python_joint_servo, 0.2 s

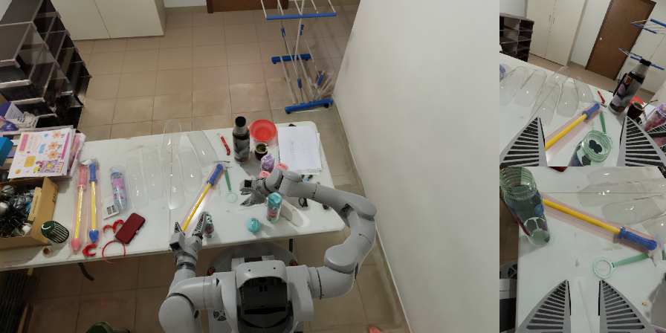R joints -13 -44 -64 -124 30 -70 36, 479 31 165, 20 45 -87, 98 -14 16, 44. L joints 142 -18 -8 -168 -17 31 -11, 355 260 260, 93 1 -36, 14 -93 33, 119. Camera -167 40 1472, 53 -3 -84, -8 -100 -1
right.servo_j([-0.235, -0.763, -1.120, -2.161, 0.519, -1.230, 0.627])
right.gripper.move(0.044)
left.servo_j([2.471, -0.317, -0.145, -2.935, -0.301, 0.539, -0.186])
left.gripper.move(0.119)

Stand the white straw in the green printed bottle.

right.servo_j([-0.099, -0.669, -1.293, -1.998, 0.471, -1.158, 0.712])
